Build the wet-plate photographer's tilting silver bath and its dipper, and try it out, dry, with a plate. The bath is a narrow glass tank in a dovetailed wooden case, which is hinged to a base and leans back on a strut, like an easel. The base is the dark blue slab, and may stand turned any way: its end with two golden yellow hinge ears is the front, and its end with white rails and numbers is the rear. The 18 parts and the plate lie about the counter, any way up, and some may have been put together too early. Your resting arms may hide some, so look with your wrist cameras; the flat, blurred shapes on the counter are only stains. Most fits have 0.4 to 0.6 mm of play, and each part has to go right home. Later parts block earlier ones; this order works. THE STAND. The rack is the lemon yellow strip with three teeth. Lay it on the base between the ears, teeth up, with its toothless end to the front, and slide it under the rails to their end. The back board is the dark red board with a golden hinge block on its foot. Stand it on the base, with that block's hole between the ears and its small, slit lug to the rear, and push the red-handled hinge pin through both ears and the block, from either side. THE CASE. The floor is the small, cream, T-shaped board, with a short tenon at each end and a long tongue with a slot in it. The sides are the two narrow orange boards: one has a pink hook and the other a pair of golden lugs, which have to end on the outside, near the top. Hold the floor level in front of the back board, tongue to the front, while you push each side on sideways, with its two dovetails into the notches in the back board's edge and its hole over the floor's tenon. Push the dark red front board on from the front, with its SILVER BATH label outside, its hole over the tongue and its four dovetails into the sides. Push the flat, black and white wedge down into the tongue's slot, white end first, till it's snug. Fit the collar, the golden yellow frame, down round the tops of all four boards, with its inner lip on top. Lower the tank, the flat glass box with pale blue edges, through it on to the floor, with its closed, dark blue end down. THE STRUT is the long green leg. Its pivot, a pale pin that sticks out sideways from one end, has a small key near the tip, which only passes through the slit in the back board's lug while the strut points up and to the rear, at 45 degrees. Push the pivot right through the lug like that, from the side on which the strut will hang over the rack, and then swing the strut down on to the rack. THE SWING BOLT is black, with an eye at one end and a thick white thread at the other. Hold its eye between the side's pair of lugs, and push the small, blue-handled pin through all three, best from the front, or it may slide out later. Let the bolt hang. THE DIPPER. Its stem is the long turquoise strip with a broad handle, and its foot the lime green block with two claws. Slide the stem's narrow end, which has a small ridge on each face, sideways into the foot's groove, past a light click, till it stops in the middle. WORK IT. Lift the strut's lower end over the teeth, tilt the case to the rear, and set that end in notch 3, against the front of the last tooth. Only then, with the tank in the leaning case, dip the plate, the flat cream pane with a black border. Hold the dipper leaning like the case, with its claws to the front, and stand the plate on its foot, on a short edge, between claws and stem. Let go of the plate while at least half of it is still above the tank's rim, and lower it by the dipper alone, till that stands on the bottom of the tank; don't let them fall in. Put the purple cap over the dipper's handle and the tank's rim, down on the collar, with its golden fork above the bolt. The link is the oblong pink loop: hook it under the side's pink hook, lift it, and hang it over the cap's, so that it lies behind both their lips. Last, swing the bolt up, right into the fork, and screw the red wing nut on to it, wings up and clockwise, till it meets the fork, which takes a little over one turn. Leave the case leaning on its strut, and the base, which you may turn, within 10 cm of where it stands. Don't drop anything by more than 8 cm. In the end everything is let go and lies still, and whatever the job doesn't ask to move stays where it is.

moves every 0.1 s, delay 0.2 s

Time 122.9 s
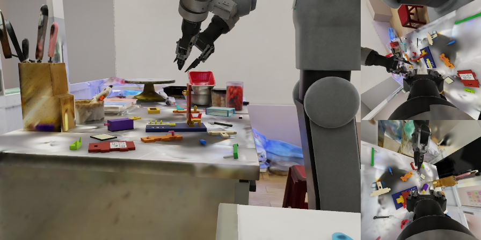C510 R495505534432571482427436524048e557388610 L498507505490572569469563429043e559432381

R504494530510494502500 L507512506493500493500
R506495534511492502500e525473493 L509517505491498491500e472483518
R505496530509494501500e522474489 L507512507492499493500e476483517
R504497531510494501500 L506514504492499493500
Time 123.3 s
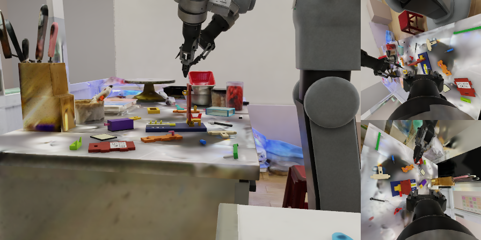C510 R497503546432571484427432506048e566377608 L503513508499580560477558422043e549428386

R506498534511492502500 L509517506491497491500
R506499531509494502500 L509515505492498493500
R506501531509494501500 L508516505491499493500
R506502534511492501500 L509519506490497491500
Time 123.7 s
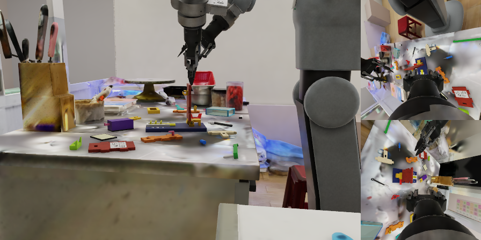C510 R499503558431572487429430488048e573370606 L507519510506587549485550415043e539423395

R505501531510494500500 L507516506492498493500
R505503531510494500500 L507517505491498494500
R504504534511492501500 L509520505489497493500e475491533
R505505532509494501500e508499505 L509517505491498494500
